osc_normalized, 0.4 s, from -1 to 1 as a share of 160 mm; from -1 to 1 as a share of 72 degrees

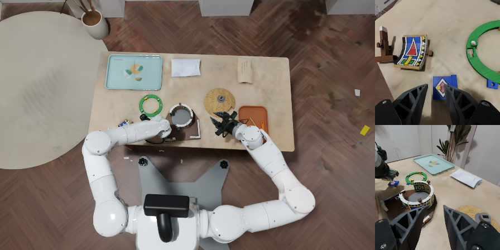R 482 -175 189, 54 68 -50, 79 -62 1, 24. L 442 209 44, 19 49 -85, 76 -62 -19, 25. Camera 112 -71 1398, 26 2 -97, 5 -100 -1

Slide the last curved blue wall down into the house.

[0.000, 0.000, 0.000, 0.000, 0.000, 0.000, 0.38, 0.019, 0.233, 0.025, -0.030, -0.041, -0.043, -0.38]
